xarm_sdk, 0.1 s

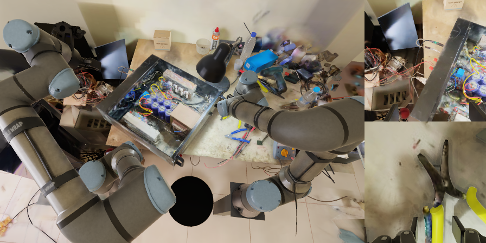R 494 -280 25, 1 -1 -100, -76 -65 0, 46. L 374 401 428, 50 1 -86, -1 -100 -2, 88. Camera -131 -17 1011, 47 3 -88, 11 -99 2
right.set_servo_cartesian([494.4, -279.6, 24.6, -179.9, -0.8, -49.5])
right.set_gripper_position(448)
left.set_servo_cartesian([373.6, 401.2, 428.4, -178.9, -30.1, -1.2])
left.set_gripper_position(850)

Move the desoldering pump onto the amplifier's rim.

right.set_servo_cartesian([506.0, -285.6, 65.7, -177.2, -2.6, -40.2])
right.set_gripper_position(443)
